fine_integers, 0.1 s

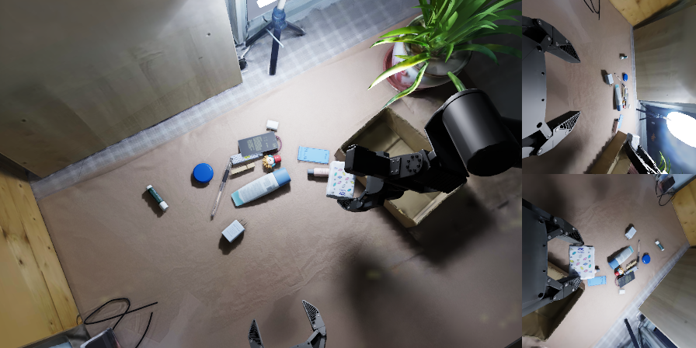R 425 -35 128, 25 35 -90, 79 -62 -2, 76. L 260 223 91, 80 -11 -59, -13 -99 1, 108. Camera 365 207 994, 18 -10 -98, -46 -89 0
42496,-3460,12837,-25895,-12570,-5734,7575,25977,22294,9085,27361,-1805,13937,10800

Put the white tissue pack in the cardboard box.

42847,-9588,12115,-24366,-15058,-5399,5654,25977,22294,9085,27361,-1805,13937,10800
